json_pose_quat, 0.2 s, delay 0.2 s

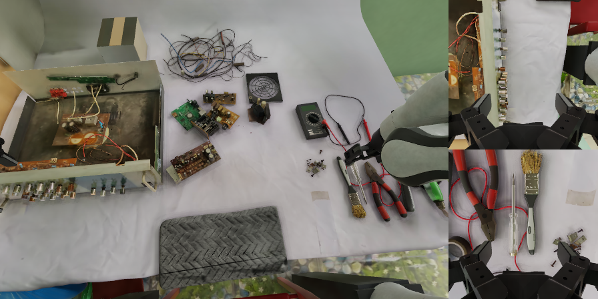R 380 -406 100, -1 0 -100, -2 100 0, 85. L 321 410 299, -4 2 -100, -100 -2 4, 85. Camera 155 14 723, 43 -4 -90, -9 -100 0
{"right": {"position": [0.380, -0.406, 0.100], "rotation": [0.005, 0.008, -1.000, 0.001], "gripper": 0.085}, "left": {"position": [0.321, 0.410, 0.299], "rotation": [0.009, 0.715, -0.699, -0.022], "gripper": 0.085}}

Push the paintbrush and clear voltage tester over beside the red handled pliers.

{"right": {"position": [0.382, -0.406, 0.100], "rotation": [0.004, 0.008, -1.000, 0.002]}}
